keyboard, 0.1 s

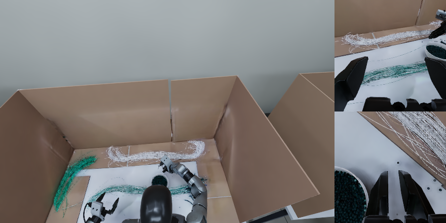R -41 1038 431, -51 78 36, 66 10 74, 14. L -328 910 217, 31 26 91, 95 -4 -31, 82. Camera 1089, -2 73 68, 100 2 0

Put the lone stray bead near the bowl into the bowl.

R> a1 f1 w2 x1
